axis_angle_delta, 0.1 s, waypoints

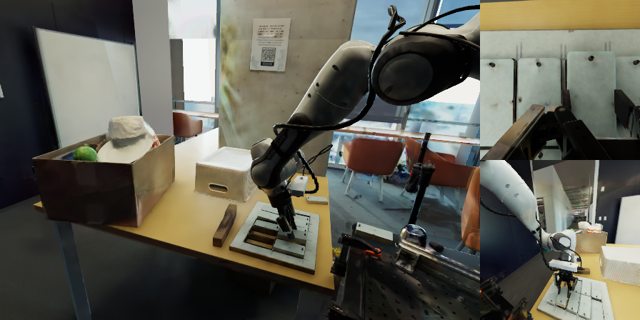R 525 -195 58, -43 -8 -90, -17 99 0, 49. Camera 352 525 559, 46 -83 -32, -86 -50 5

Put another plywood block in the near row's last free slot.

position: -0.1 -0.1 -0.5; rotation: 0.66 0.72 0.18 0.4; gripper: 0.9
